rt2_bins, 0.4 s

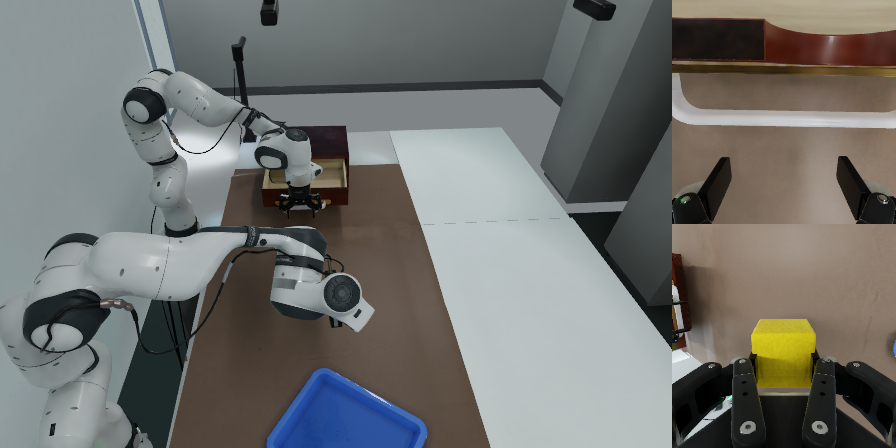R 551 -170 229, -3 62 -79, 6 -78 -62, 44. L 466 317 116, -1 4 -100, 100 -1 -1, 87. Camera 518 -905 1111, 5 76 -65, 100 -6 0

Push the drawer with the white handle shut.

0 137 45 100 74 124 129 244 130 183 130 127 128 128 0
